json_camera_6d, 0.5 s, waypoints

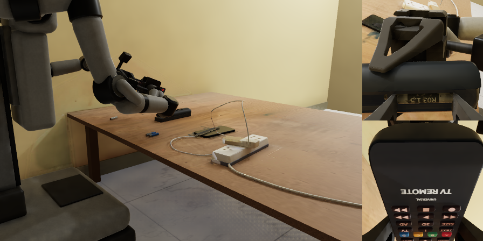R -169 -146 1311, -52 -32 79, 38 -92 -12, 46. L -208 -159 1302, 74 38 -55, -56 -9 -82, 42. Camera 341, 0 -97 -25
{"right": {"position": [-0.169, -0.146, 1.311], "rotation": [-0.768, -0.235, -0.596, 0.378, -0.917, -0.125], "gripper": 0.046}, "left": {"position": [-0.208, -0.159, 1.302], "rotation": [0.368, -0.918, -0.146, -0.563, -0.095, -0.821], "gripper": 0.042}}

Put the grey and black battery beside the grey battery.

{"right": {"position": [-0.172, -0.147, 1.311], "rotation": [-0.766, -0.232, -0.599, 0.374, -0.919, -0.122], "gripper": 0.000}, "left": {"position": [-0.231, -0.166, 1.317], "rotation": [0.380, -0.911, -0.161, -0.568, -0.093, -0.818], "gripper": 0.037}}
